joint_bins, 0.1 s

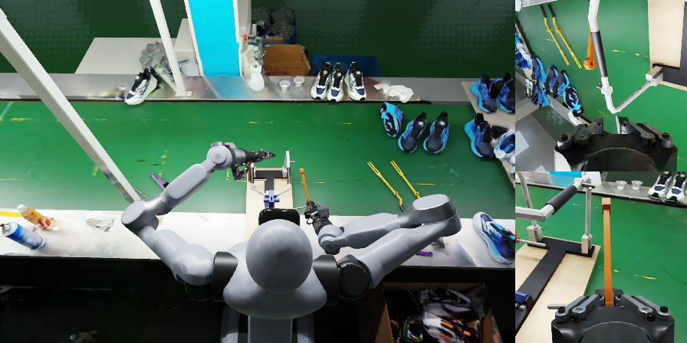R joints -139 -32 60 138 88 19 57, 419 -173 128, 81 14 -57, 22 -97 8, 10. L joints -1 -41 28 -106 37 -28 40, 560 -1 288, 45 -69 -57, 15 69 -71, 19. Camera -192 33 1330, 54 2 -84, 3 -100 -1

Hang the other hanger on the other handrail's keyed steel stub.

125 120 140 127 141 133 137 0 128 128 128 128 128 128 128 55
